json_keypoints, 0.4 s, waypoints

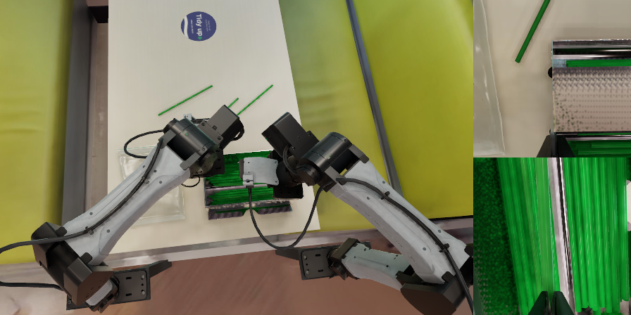R 209 -123 173, 3 25 -97, 100 -9 1, 4. L 268 35 151, 13 0 -99, 0 -100 0, 2. Camera 89 4 833, 27 -8 -96, -11 -99 5
{"right": {"points": [205.0, -152.6, 289.4, 196.9, -121.8, 173.1, 220.4, -123.9, 173.3]}, "left": {"points": [252.2, 34.5, 270.3, 267.5, 23.6, 151.3, 267.6, 45.4, 151.3]}}

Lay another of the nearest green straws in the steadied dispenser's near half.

{"right": {"points": [226.7, -151.6, 231.0, 186.6, -114.6, 123.7, 205.9, -114.8, 118.3]}, "left": {"points": [252.9, 33.7, 270.4, 267.6, 24.5, 151.2, 267.6, 44.5, 151.4]}}
